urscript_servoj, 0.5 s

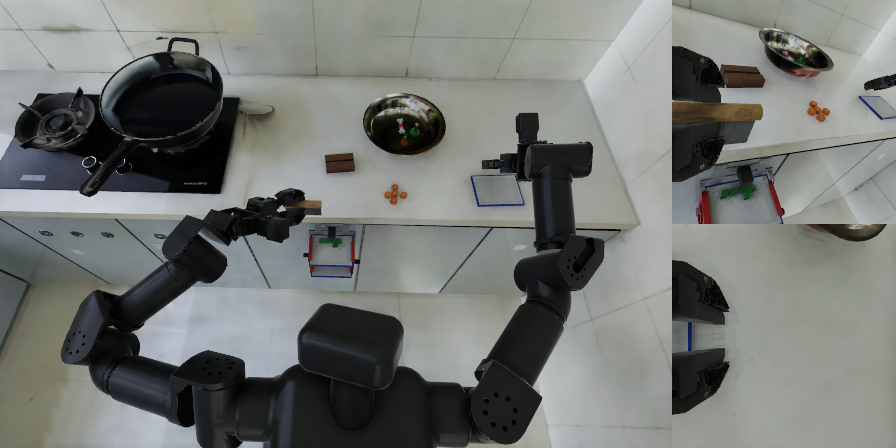R joints -93 -40 65 -39 -59 67 16, 698 -445 32, 59 4 -81, 7 -100 -1, 26. L joints -44 70 -35 -133 14 30 -43, 498 136 100, 57 -61 -56, -70 0 -71, 20. Camera -13 26 961, 47 1 -88, 3 -100 0
servoj([-1.6251, -0.6910, 1.1396, -0.6875, -1.0243, 1.1619, 0.2722]) # right
rq_move(176) # right
servoj([-0.7762, 1.2237, -0.6022, -2.3276, 0.2388, 0.5192, -0.7422]) # left
rq_move(193) # left

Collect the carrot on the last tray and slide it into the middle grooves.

servoj([-1.5885, -0.7001, 1.1339, -0.6983, -1.0379, 1.1315, 0.2537]) # right
rq_move(172) # right
servoj([-0.8842, 1.0392, -0.7074, -2.2885, 0.1129, 0.6387, -0.8047]) # left
rq_move(236) # left
